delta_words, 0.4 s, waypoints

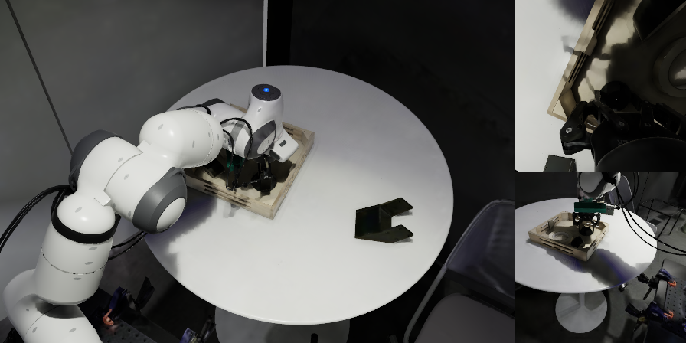R 22 1207 891, -1 100 0, -8 0 100, 67. Camera 1220, 0 80 61, 100 0 0

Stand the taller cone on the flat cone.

R left 1 down 1 near 2 tipaway 0 open 16
